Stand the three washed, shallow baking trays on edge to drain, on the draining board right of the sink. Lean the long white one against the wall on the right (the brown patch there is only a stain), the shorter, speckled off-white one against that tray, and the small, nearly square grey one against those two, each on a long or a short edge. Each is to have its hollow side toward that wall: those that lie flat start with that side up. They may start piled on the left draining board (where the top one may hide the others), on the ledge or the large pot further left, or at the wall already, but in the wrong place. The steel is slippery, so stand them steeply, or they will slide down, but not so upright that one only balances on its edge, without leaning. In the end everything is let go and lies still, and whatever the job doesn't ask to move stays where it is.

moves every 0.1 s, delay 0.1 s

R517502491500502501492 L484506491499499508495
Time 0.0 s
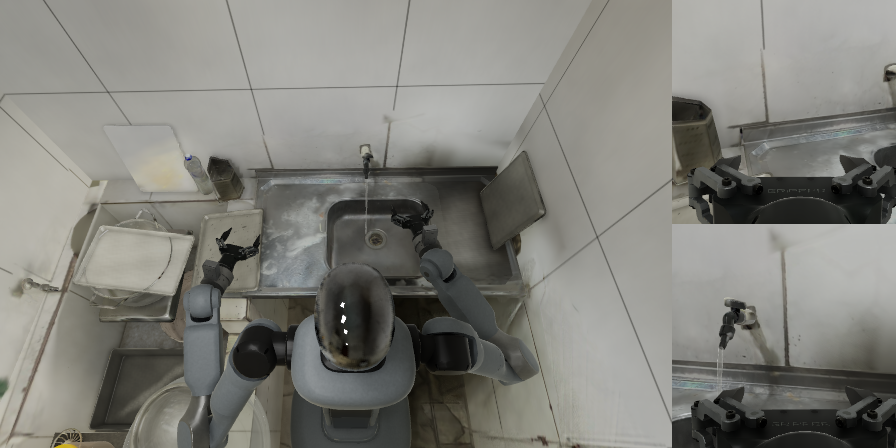C560 R557772430485527595599501516102e622780288 L417770402523527594597503476102e405776244

R533504482501504502493 L468513482497497515495
R541506477501505501488e528459457 L462515479496496517491e489462470
R541508476500505501492e525455458 L463514479496497518493e490459471
R541508476500505501488 L463516478496497519491
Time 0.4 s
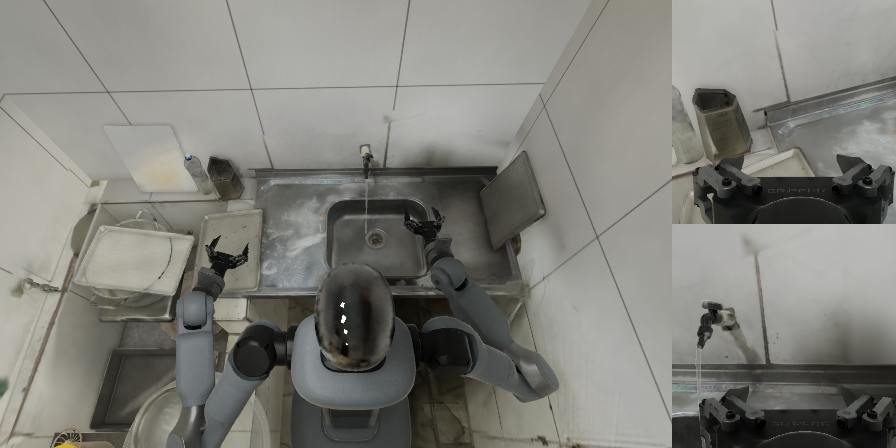C560 R570773423489525596599505510092e627772277 L405775395512535593596521479095e404768237

R540508476500505502492 L463515478496497518494
R541508477500505501488 L463515478496496517491
R542507477500505502492 L462515478497496517493
R543507476500506502489 L461516478497496517491e507475482
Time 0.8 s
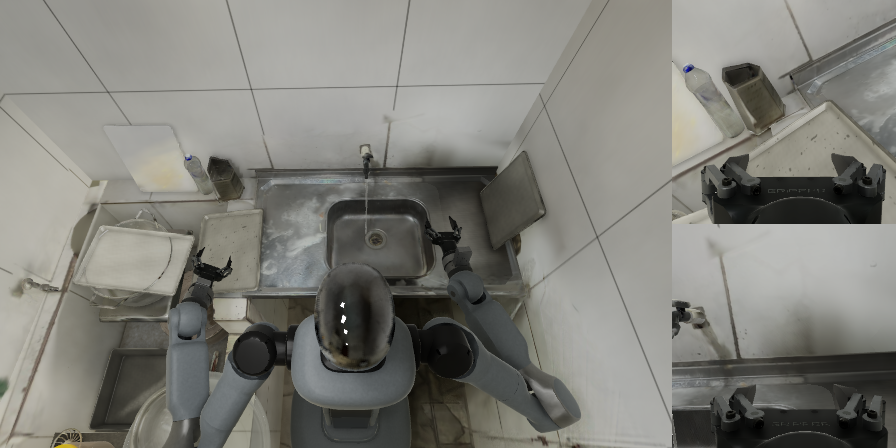C560 R586775415494523597600507504078e628762260 L389781386498542591587545482085e405757228

R544508477500506502492 L460516478496496517493e506476484
R544508477501506502488 L461516477496496517491
R546508477501506502492 L461516477496496517493
R545509476500506502489 L462517477496496517491
